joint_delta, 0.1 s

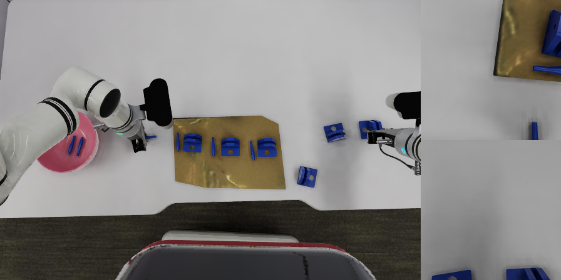R joints 13 91 -126 -64 45 33 16, 338 -340 26, 36 4 -93, 10 -100 -1, 19. L joints -53 -105 150 36 -75 -50 50, 327 218 14, 0 0 -100, -98 -20 0, 8. Camera 143 7 861, 21 5 -98, 1 -100 -5

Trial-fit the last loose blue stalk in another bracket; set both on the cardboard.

R484462515412481553537481 L501587507655518454405492
